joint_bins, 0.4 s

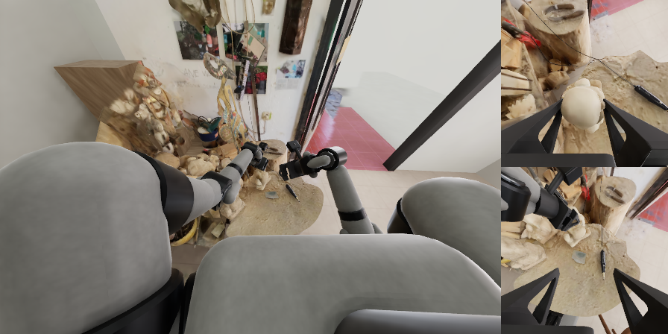R joints 5 19 -7 -140 38 90 19, 486 -120 248, 55 21 -81, 34 -94 0, 89. L joints -28 -9 -20 -54 1 49 -15, 649 -4 119, 43 -31 -85, -52 -85 4, 63. Torso joints 630. Base. Camera 63 60 709, 70 -1 -72, -1 -100 0

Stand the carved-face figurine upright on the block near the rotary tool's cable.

128 128 128 128 128 128 128 253 124 118 137 144 119 118 128 63 128 128 128 128
